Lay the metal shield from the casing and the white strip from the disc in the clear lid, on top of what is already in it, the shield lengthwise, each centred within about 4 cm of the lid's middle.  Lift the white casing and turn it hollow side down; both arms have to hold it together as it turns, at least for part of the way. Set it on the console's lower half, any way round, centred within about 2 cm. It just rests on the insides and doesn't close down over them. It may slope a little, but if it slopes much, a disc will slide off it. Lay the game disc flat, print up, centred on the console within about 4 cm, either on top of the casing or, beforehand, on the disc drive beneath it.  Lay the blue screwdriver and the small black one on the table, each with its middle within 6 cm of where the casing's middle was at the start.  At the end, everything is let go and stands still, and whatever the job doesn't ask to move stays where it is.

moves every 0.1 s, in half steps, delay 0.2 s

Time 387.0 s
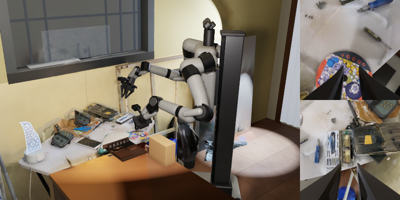C520 R457682760464582455421499562029e561650788 L481705689469580552581493558032e567652620

L529490472548476472500
L531486478554474471500
R506504492502498499494 L530490474556470470500
R514510483501498497494 L531494473556470470500
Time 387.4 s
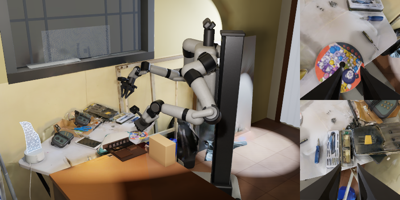C520 R457682760464582455421499562029e561650788 L486701682471565570567461563032e578655621

R530524461503498497500 L533502477557470468500e551522536
R540532448507498496500 L529506478557470468500e544520539
R551544436506496494500 L528516483557470468500
R550542438508496493500 L527522485557468469500
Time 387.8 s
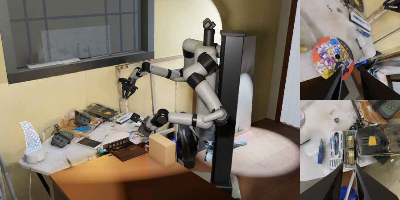C520 R461685753466583456420499560023e563651787 L490699677465541584543427553032e588660629

R549540441509498495500 L530534495558468471500
R549540436507496496500 L529544497558468471500
R541552450505498496500 L526548502554472473500
R530560461505498496500 L526548509550476474500
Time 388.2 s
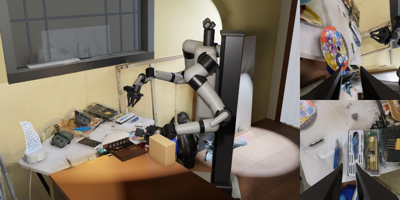C520 R471694740471587460418499557023e566653785 L494705673451516586517405527032e594664638

R515550481 L518530509538482482500
R506540492 L513518508526488488500
R497518499 L507504508515496495500
R496506499 L505500509508500500500
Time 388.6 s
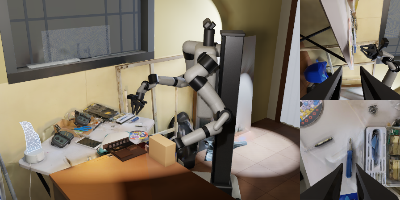C520 R476703735474588461417500556023e568656782 L498713673440503580501400505032e595666645

R494498502 L502498508
R494498502 L502498508
R494500502 L500498506
R494498502 L502498506
